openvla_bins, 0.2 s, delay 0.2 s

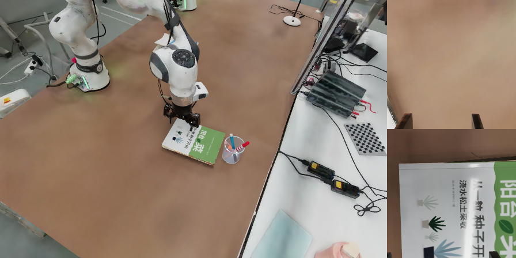R -50 -13 966, -6 57 82, 93 32 -16, 88. L -121 -736 1414, 31 31 90, 52 -85 11, 58. Camera 881, 8 -60 -80

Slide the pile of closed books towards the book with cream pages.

129 162 109 125 128 128 255 135 121 131 127 113 124 168
